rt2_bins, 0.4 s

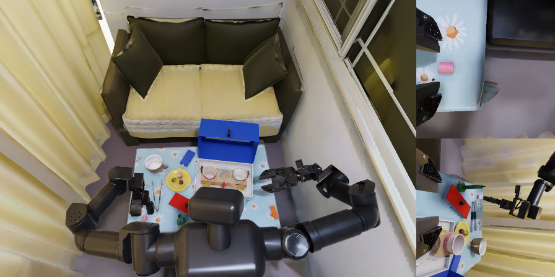R 330 -248 252, -4 95 -32, 100 4 1, 36. L 260 358 74, -28 7 -96, -2 100 8, 44. Camera -143 45 1392, 54 -3 -84, -5 -100 1

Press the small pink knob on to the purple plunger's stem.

0 128 128 128 128 128 128 144 132 128 127 115 139 124 116
